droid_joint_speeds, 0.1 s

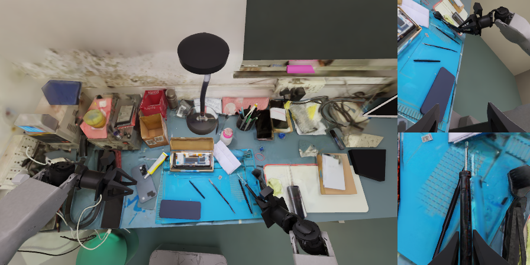R joints 10 -19 -1 87 17 -30 44, 495 -292 62, 47 35 -81, 60 -80 0, 14. L joints 14 39 -31 -73 35 31 76, 503 179 201, -8 -95 -30, -69 -16 71, 49. Torso joints -116. Base. Head 0 63. Camera 456 -54 760, 43 3 -90, 6 -100 0

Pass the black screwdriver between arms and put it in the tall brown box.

[-0.01, -0.03, -0.02, 0.01, -0.50, 0.00, 0.73, 1.00, 0.01, -0.06, 0.00, -0.10, 0.00, 0.10, -0.09, 0.44, 0.000, 0.000, 0.000, 0.00, 0.00, 0.00]
